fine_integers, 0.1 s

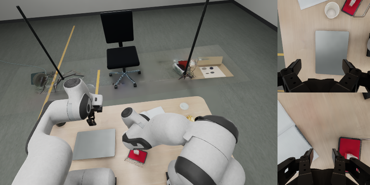R 270 -33 118, -7 -26 -96, -95 31 -2, 41. L 339 250 330, 5 -2 -100, -100 -2 -5, 85. Camera -103 5 1082, 63 -3 -78, -8 -100 -2
26955,-3316,11752,17076,-23696,2518,4066,33935,25033,32959,-22261,21865,-824,8496

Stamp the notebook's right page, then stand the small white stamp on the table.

22150,451,10874,16151,-24256,2214,4112,33933,25033,32956,-22262,21865,-823,8497
